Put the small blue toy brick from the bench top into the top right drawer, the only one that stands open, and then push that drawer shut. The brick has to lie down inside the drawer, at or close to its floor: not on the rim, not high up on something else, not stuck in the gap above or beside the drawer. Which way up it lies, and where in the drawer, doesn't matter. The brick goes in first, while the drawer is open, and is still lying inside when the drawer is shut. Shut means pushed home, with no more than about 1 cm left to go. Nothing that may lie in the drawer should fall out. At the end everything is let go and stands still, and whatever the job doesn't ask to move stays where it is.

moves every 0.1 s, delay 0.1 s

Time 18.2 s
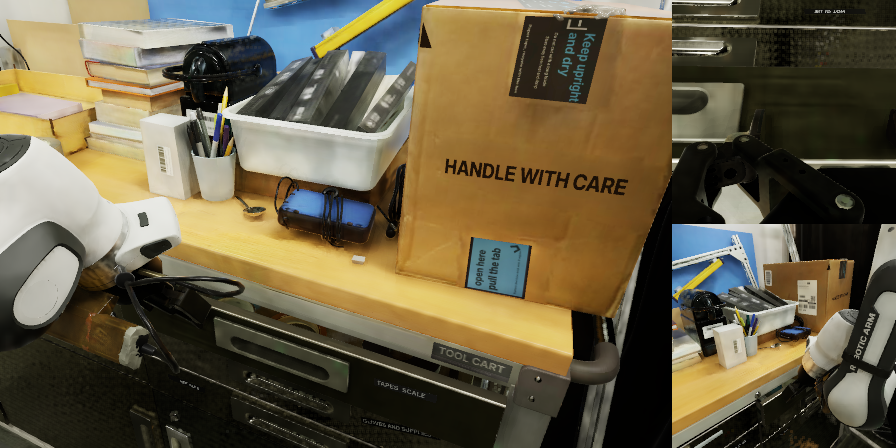C528 R449611382520586547408500539087e411470301

R507504524505501498500
R506504521504500499500
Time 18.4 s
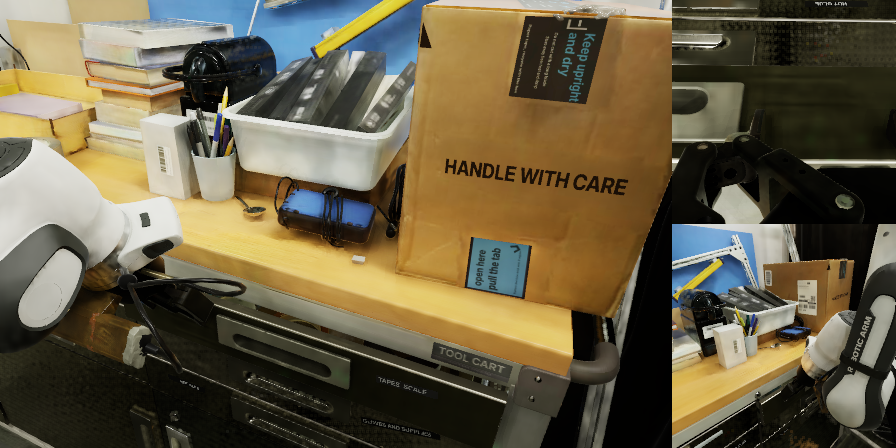C528 R450611383521585548408500539087e412471303

R505504519503500499500
R504503517
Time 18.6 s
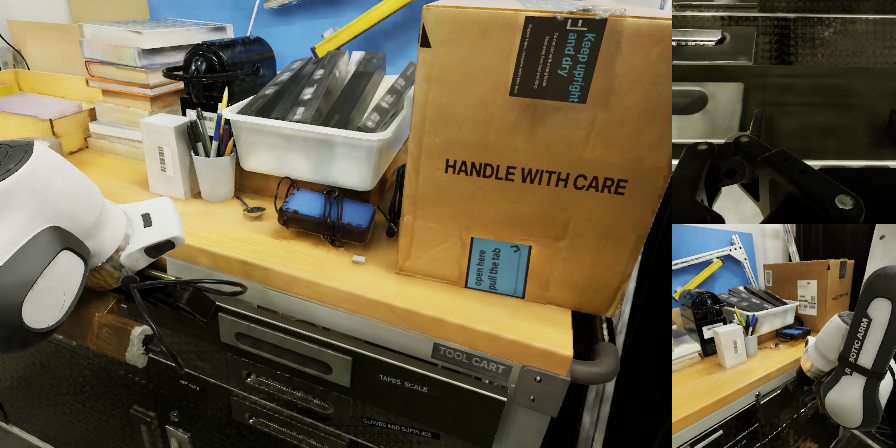C528 R450611383521585548408500539087e412472303

R504503516
R503503516
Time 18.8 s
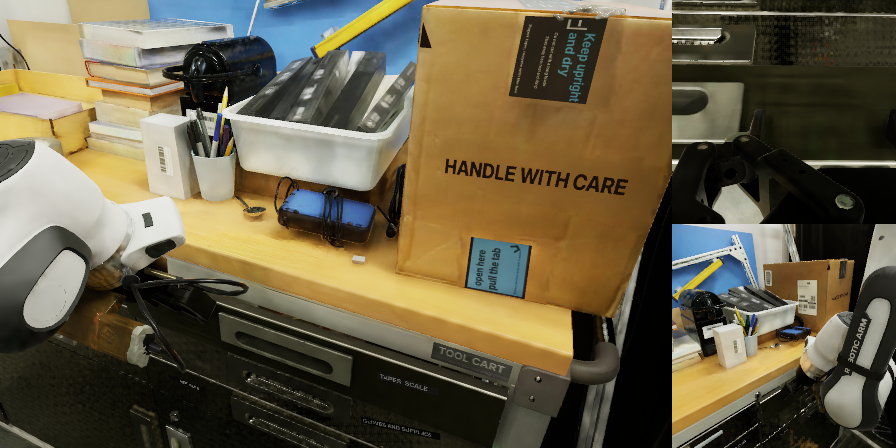C528 R450611384521585549408500539087e412472304

R503503515
R502503512
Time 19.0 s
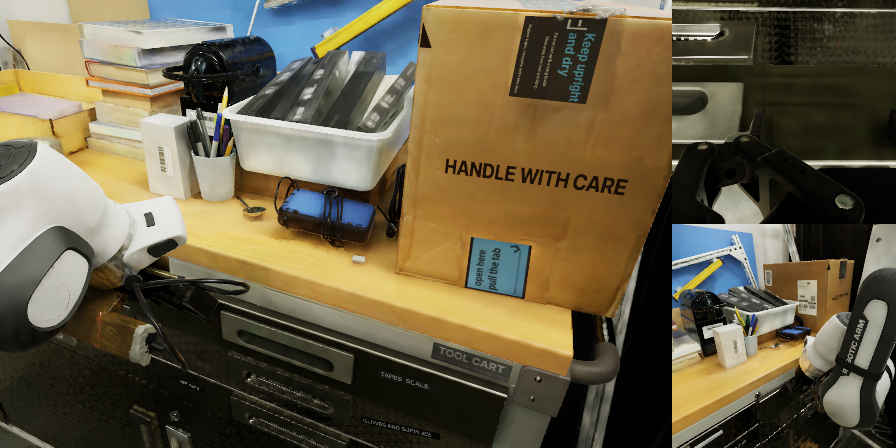C528 R451611386521584550408500539087e412473305

R500502507
R499501503
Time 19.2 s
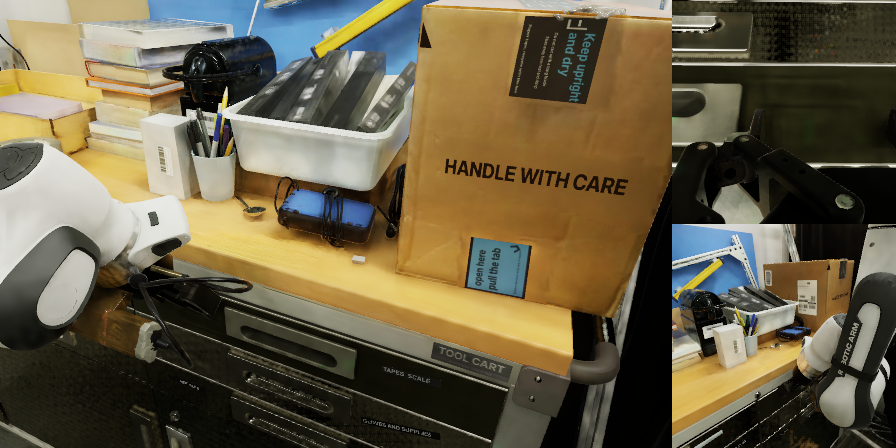C528 R451612388522584550408500539087e412474306

hold
R500498499
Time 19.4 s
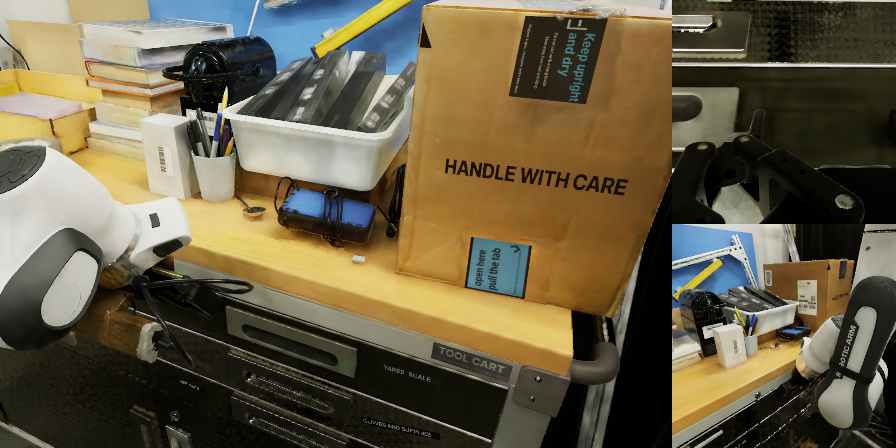C528 R451613388522584550408500539087e412474307

R500497499
R500497499
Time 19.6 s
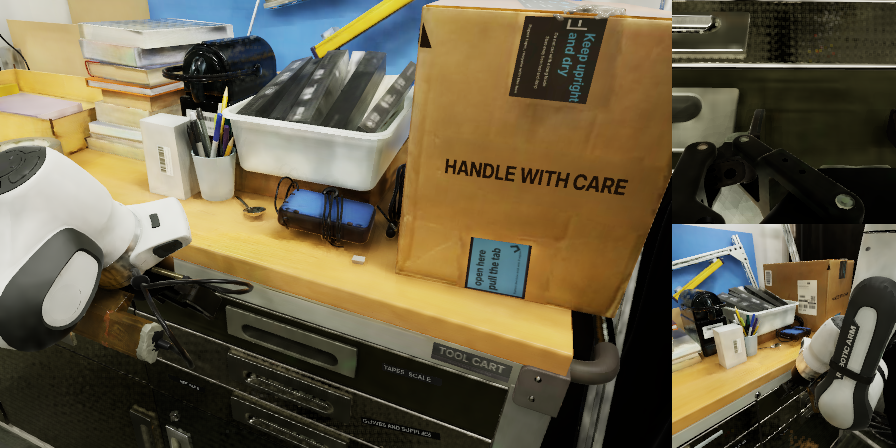C528 R451613388521584550408500539087e412474307

R500497499
R500497499
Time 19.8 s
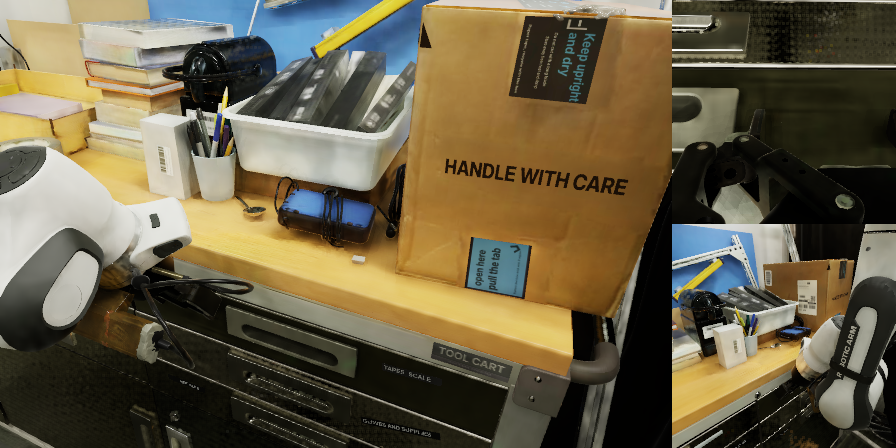C528 R451613388521584550408500539087e412474307

R500497499
R500497499
R500497499
R495479486
R489460474
R484443461
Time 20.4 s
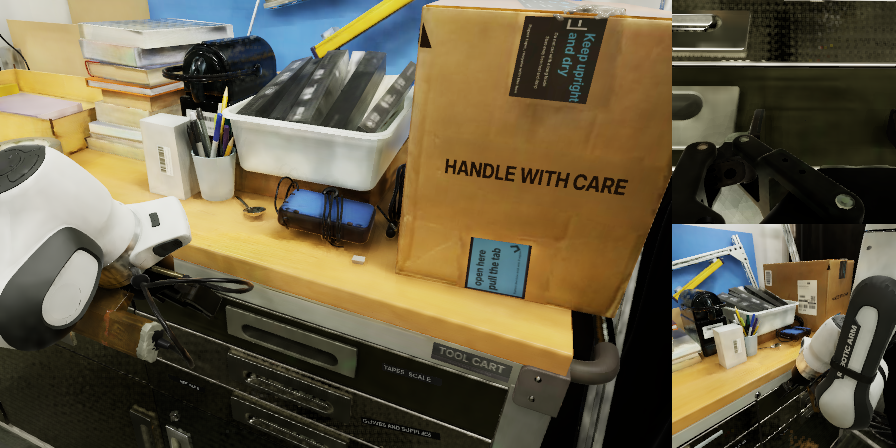C528 R451610388522583551408500539087e411472304

R478435448
R477454450497500502500
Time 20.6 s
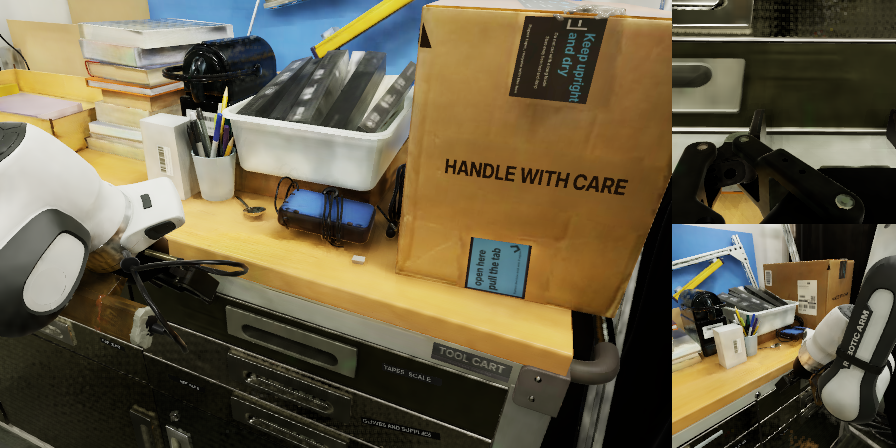C528 R451600385524581553408501540087e408467295

R477475458496499503500
R483494467495498503500
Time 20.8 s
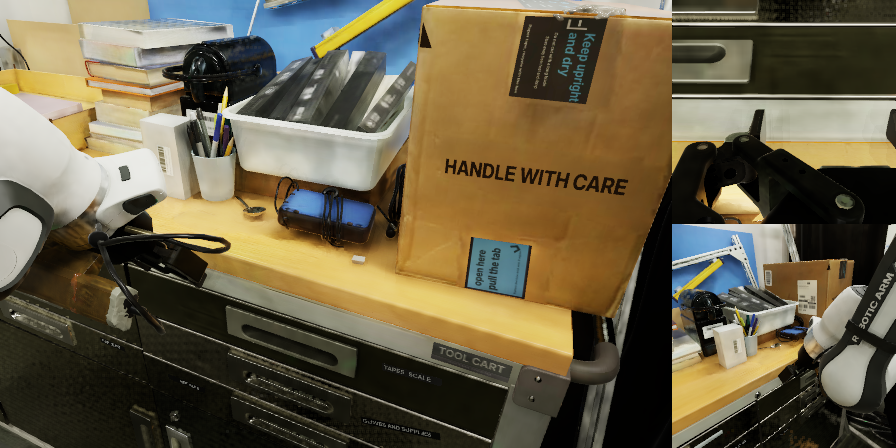C528 R448592381523581554408500540087e406463285

R491506474495499502500
R494510479495499501500
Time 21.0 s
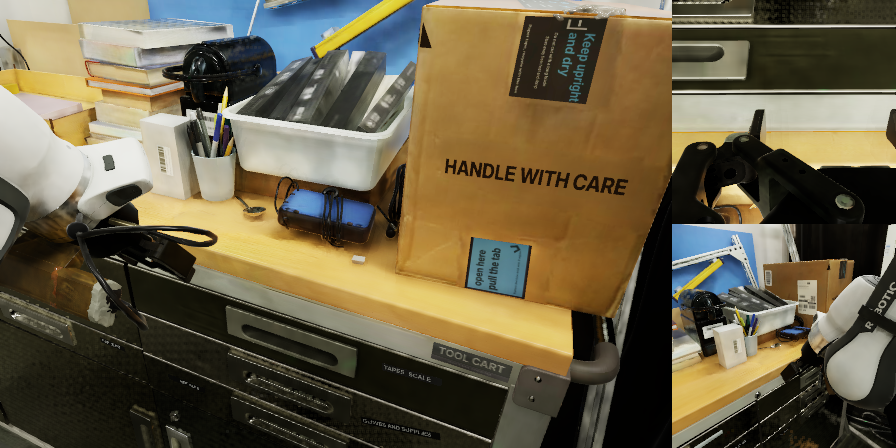C528 R447590379522581553408499540087e406461281

R495511482495499501500
R495508486496499501500
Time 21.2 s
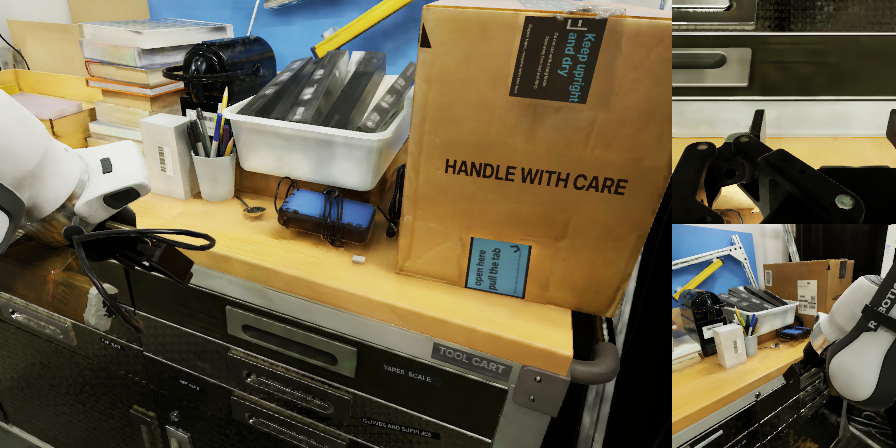C528 R447592377522583551408500539087e405461281

R496503492
R497500496
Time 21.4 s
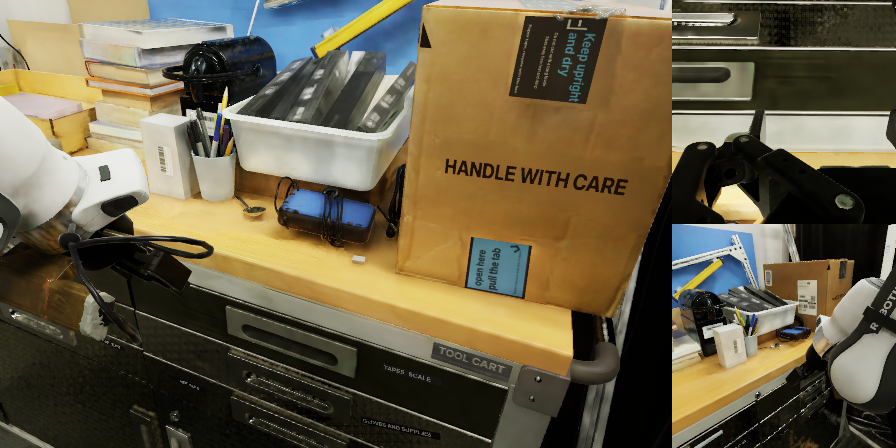C528 R446594375522584550408501539087e405461280

R498498499
hold
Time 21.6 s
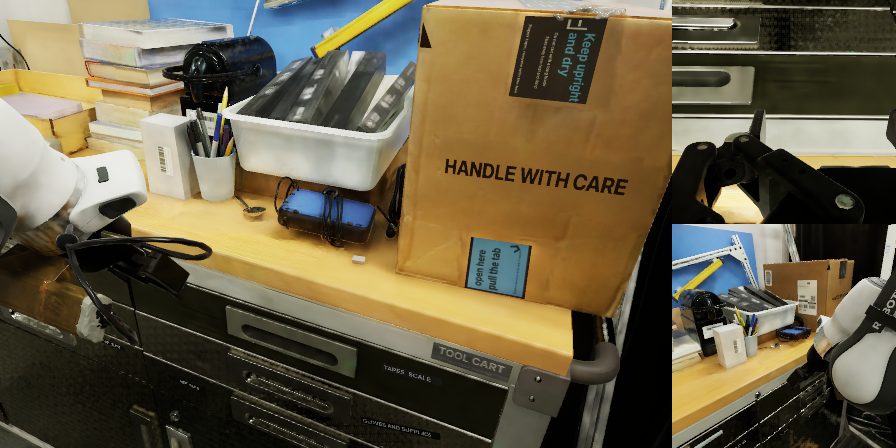C528 R446594375521584550408500539087e405461279

hold
hold
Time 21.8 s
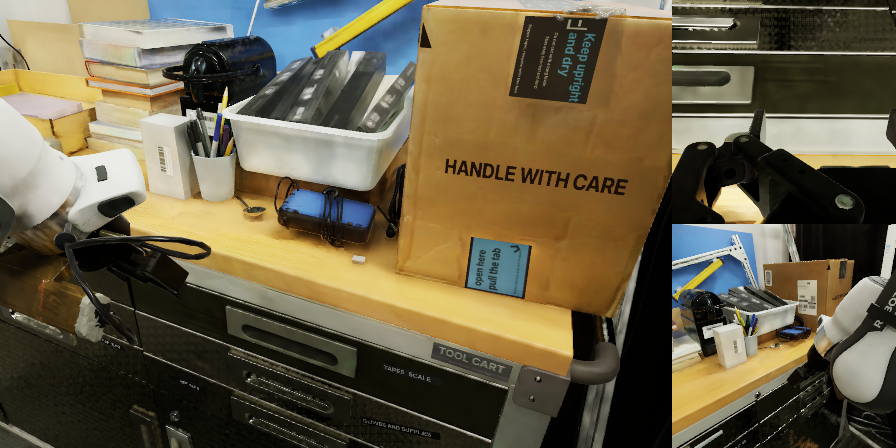C528 R446593375521584550408500539087e405461279

hold
hold
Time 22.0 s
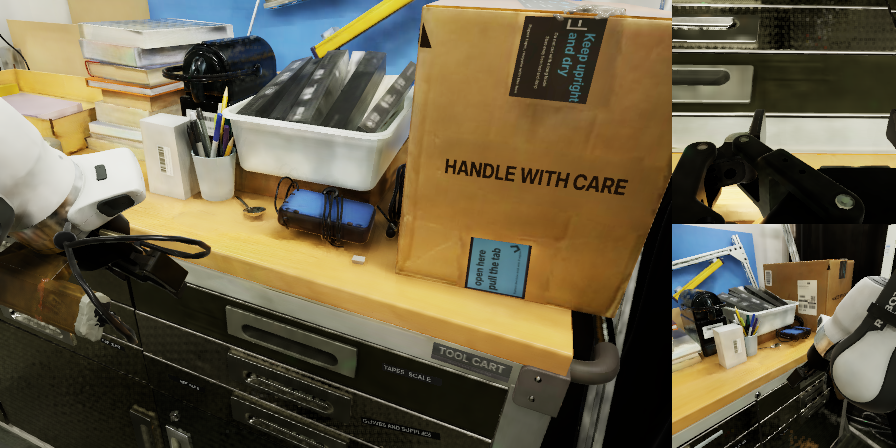C528 R445593375521584550408500539087e405461279

hold
hold
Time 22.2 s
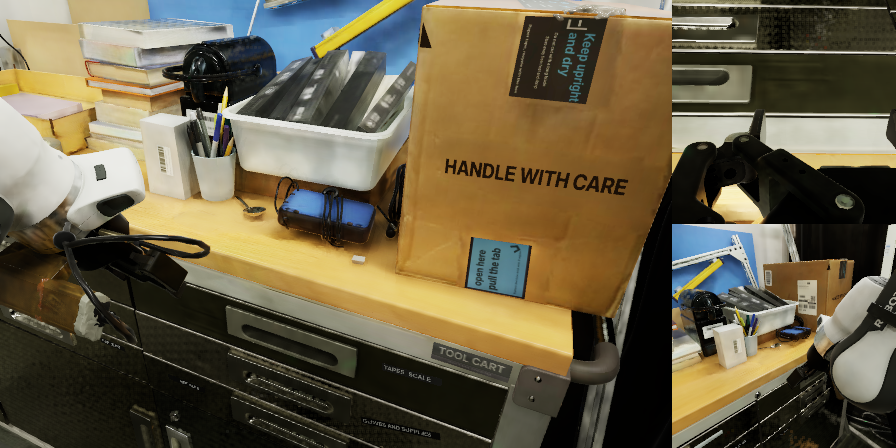C528 R445593375521584550408500538087e405461279

hold
hold
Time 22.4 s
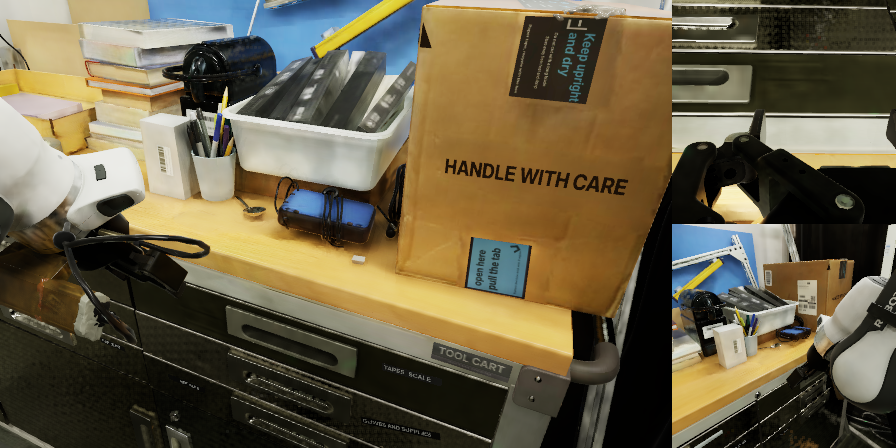C528 R445593375521584550408500539087e405461279

hold
hold
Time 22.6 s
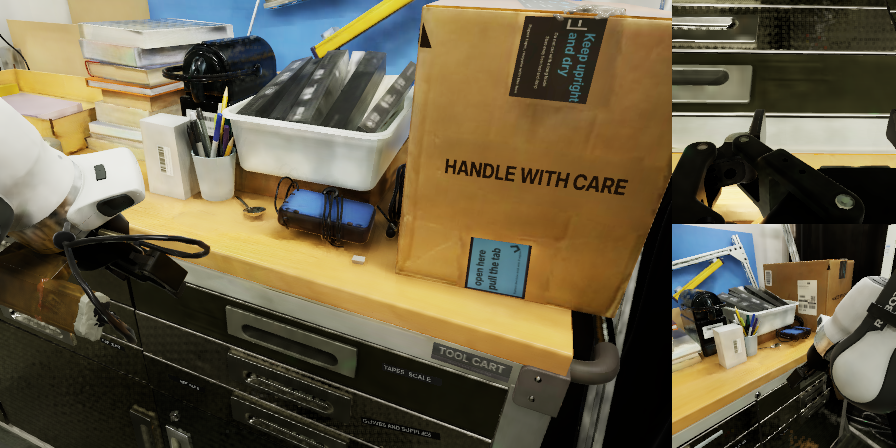C528 R445593375521584550408500539087e405461279

hold
hold
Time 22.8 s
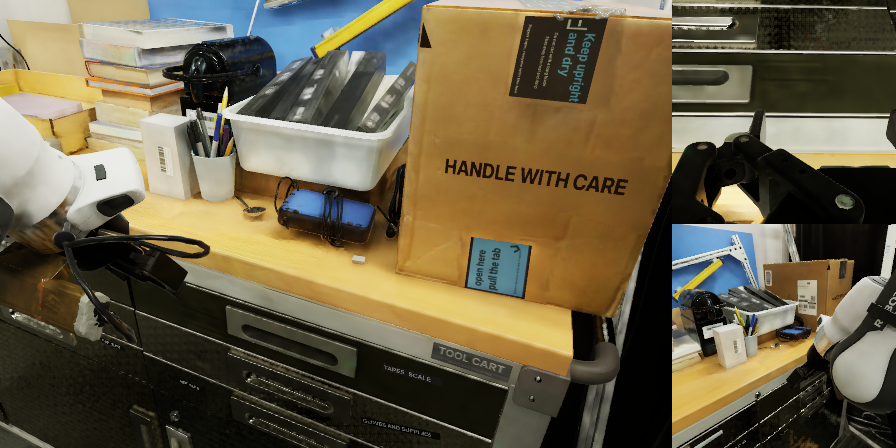C528 R445593375521584550408500539087e405461279

hold
hold
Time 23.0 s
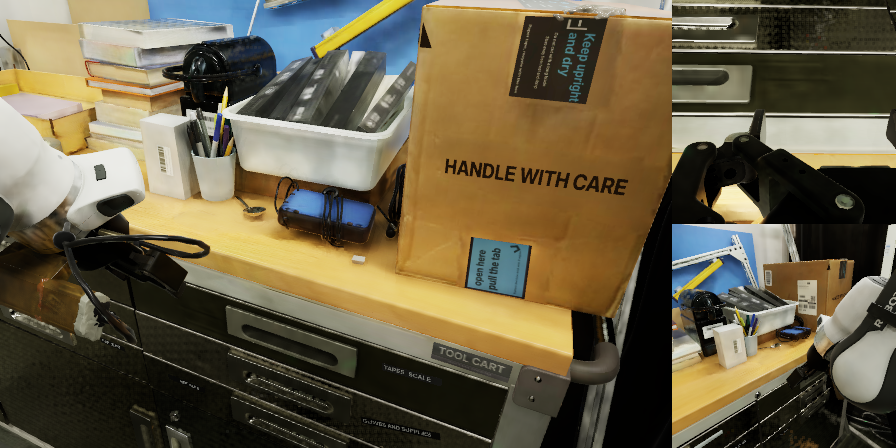C528 R445593375521584550408500539087e405461279

done
